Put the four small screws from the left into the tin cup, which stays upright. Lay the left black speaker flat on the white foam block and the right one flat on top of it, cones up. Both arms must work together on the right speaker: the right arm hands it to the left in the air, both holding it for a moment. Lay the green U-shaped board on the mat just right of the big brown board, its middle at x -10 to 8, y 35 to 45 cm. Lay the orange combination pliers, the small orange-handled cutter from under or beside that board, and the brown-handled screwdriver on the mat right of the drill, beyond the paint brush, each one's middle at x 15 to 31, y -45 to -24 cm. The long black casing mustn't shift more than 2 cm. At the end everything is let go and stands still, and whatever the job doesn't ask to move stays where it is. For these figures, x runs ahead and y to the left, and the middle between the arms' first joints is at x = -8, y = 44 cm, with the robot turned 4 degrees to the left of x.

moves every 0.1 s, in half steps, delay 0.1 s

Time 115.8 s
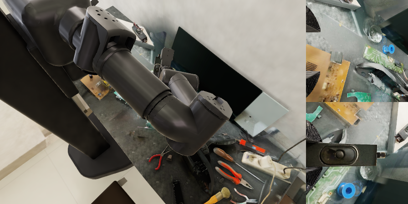C562 R503698390485581557598519499042e523594287 L438697456557576468451499413068e342588477

R466494611507444484490 L630444476514544508500
R462496616508444482490 L626438474516542511500
R461496611507448484490e532560613 L616434473516538511500
R462496604505454485490e520554612 L607436476517532509500
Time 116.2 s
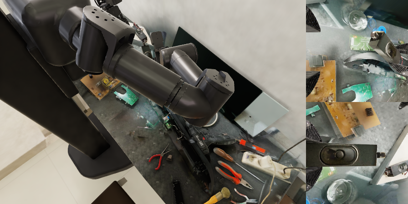C562 R495698410472582550592508539042e533605307 L461688450536584459427499432068e360603486

R470496578504470491490 L576452483512522505500e601536517
R478496553503478493490 L550468491509514504500e569522506
R494500525501490495490 L521488497504504502500
R496498509 L509494499
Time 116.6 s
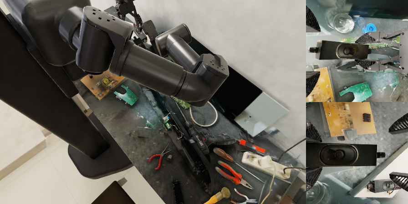C562 R491698424467583546582501557042e535611322 L474680446527588461418500443068e379610489

hold
R496498500
R496498500
R496498500
R496498500
R496498500
R496498500
R496498500
hold
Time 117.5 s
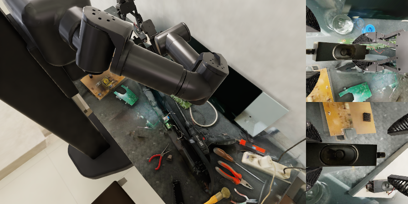C562 R491698424468583546582500558042e535611323 L475680446527588462418500443068e380610489

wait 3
L506518490
L511536479
L514548469
L514550469
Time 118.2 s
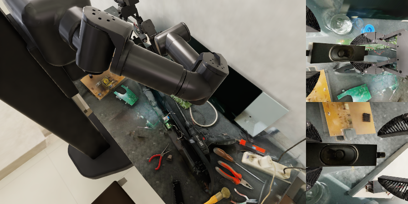C562 R490697425468583546582500558042e535611323 L477684444528588462418501443068e382613489

L510536478
L505524485
L504510495501500502460
L500504496501502502460
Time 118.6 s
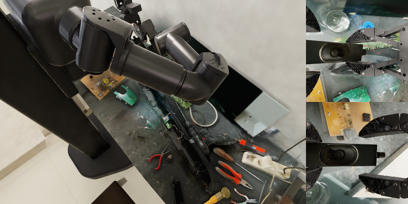C562 R490697425468583546582500558042e535611323 L479690440527588462418500443064e385617488

L500502500500500500460
L500500500500500500460
L500500500500500500460
L500500500500500500460
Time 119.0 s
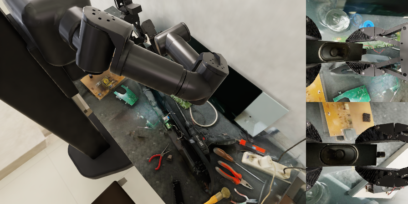C562 R490697424468583546582500558042e535611323 L479690440527588462418500443041e386617487

L500500500500500500460
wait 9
R501500502500500500527
R501500502500500500527
R500500500500500500525
R502502499500500500511
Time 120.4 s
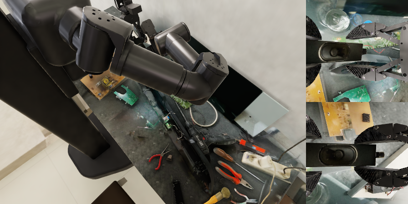C562 R490697425467583546581500558061e535611324 L479690440527588462418500443041e386617487

hold
R503502498
R503504498
R503504498
R503504498
R503504498
R503504498
R503504498
R503502498
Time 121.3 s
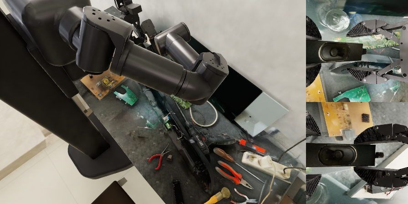C562 R490697425467583546581500558067e535611323 L479690440527588462418500443041e385617487

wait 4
R509504488501506502500 L493496511499500498490
R518508475503510501500 L485494525498498497490
R532508444507522503500 L475498556494494494490
R540504423512530505500 L471502577492492491490
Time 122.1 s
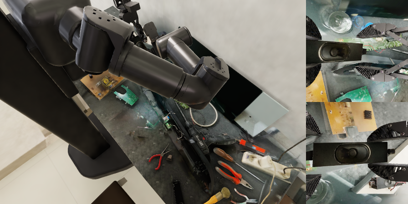C562 R494698421470581550585499553067e534610317 L477689444529587461418501442041e381615488

R546496394511536507500 L475518610494488490490
R542484382512540509500 L482526618491488489490
R539478386511538507500 L484534626490486487490
R533478395510534506500 L485538628490486487490
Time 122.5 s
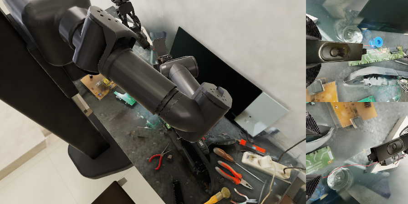C562 R504696402481575564596499529067e526600292 L474692464540581458423505437041e369611487

R522482424508526505500 L485540628491486489490
R512492446505518504500 L487538626491486489490
R501494478503508501500 L490542613491488489490e525548487
R498500492 L490550604492488491490e539558484
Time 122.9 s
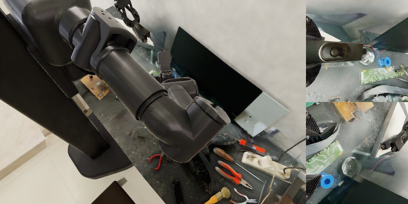C562 R509692389491571570599500513067e518589280 L472699489551574456429508430041e369614486

R497498502 L492558570493490492490
L494564545497494495490
L499556517
L499546505
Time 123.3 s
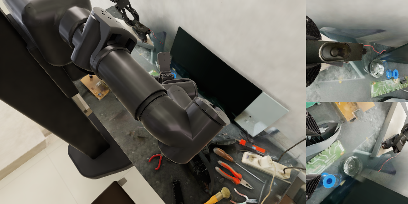C562 R508692388491571570599500512067e517589280 L471710502557570456432509427041e377624483

L500526500
L499516498
L499506498
hold
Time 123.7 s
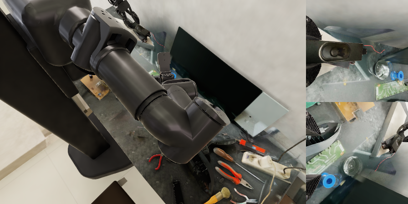C562 R508692388491571570599500513067e517589280 L470715502557570456433509426041e381627481

hold
hold
L501502497500500500524
L501500497500500500524
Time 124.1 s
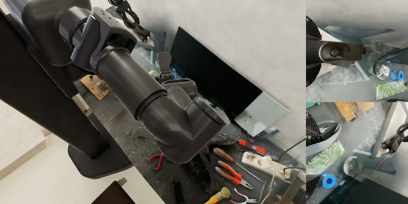C562 R508692388491571570599500513067e517589280 L470715502557570456433509426041e381627481

L501500497500500500522
L498502501501500502509
hold
hold
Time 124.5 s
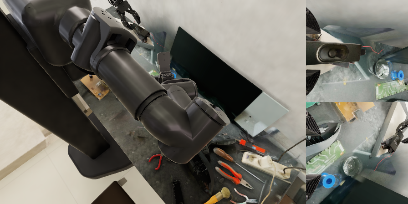C562 R508692388491571570599500513067e517589280 L470715502556570456433509427063e381627481

hold
L491488508
L483478515
L463452520
L452428517
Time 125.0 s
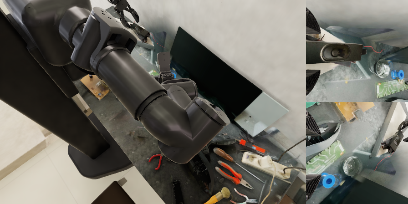C562 R508692388491571570599500513067e517589280 L468712503556570457433509427063e378624482

L442418509
L443418494
L459438489
L474458492
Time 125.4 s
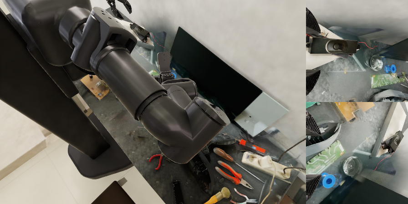C562 R508692388491571570599500513067e517589280 L457697505556571457433509426063e364613484

L490482492
L496496498
hold
hold
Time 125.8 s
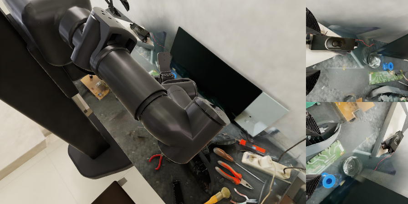C562 R508692388491571570599500513067e517589280 L455693504556571457433509427063e360609484

hold
hold
hold
hold
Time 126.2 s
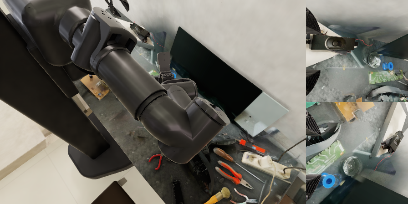C562 R508692388491571570599500513067e517589280 L454693504556571457433509427063e360609484

hold
hold
hold
hold
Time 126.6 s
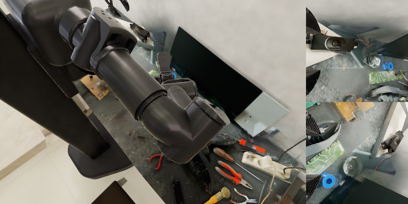C562 R508692388491571570599500513067e517589280 L454693504556570457433509427063e360609484

hold
hold
hold
hold
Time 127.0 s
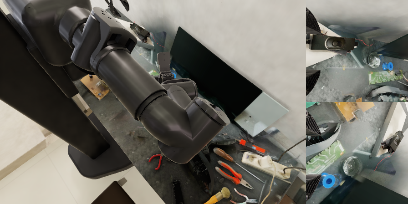C562 R508692388491571570599500513067e517589280 L454693504556570457433509427063e360609484

done
